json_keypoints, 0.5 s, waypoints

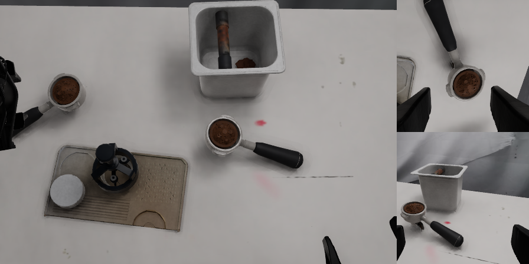R 187 -254 198, 96 23 -16, 24 -97 1, 100. L 430 286 191, 36 -1 -93, 92 14 35, 55. Camera 100 -9 899, 35 -1 -94, -3 -100 0
{"right": {"points": [72.3, -281.8, 217.4, 173.4, -196.0, 197.2, 201.5, -312.4, 198.4]}, "left": {"points": [386.4, 287.1, 303.1, 464.2, 290.9, 204.4, 394.9, 280.2, 177.9]}}

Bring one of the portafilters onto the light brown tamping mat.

{"left": {"points": [450.2, 312.0, 216.7, 499.4, 324.6, 101.8, 432.4, 294.0, 93.6]}}
